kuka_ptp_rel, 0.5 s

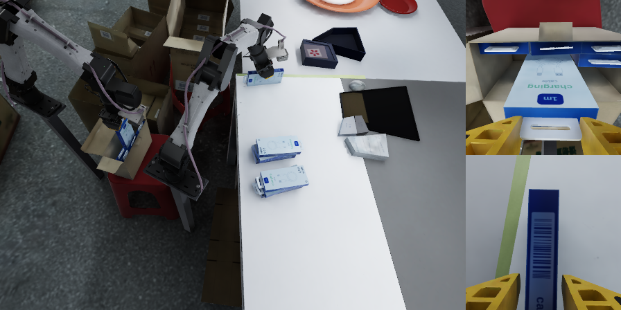R joints -2 144 128 -54 22 44, 563 -391 59, 31 -38 -87, -77 -64 0, 29. L joints -77 113 75 -54 1 0, 79 -23 26, -1 5 -100, -97 -23 0, 40. Camera -275 -604 865, 46 17 -87, 47 -88 7

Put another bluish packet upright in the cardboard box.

R: PTP_REL {A1 2.28, A2 -5.51, A3 3.65, A4 -11.34, A5 -0.19, A6 3.79}
R: GRIP(12.2)
L: PTP_REL {A1 0.34, A2 5.56, A3 -6.62, A4 13.66, A5 1.11, A6 0.38}
L: GRIP(34.8)
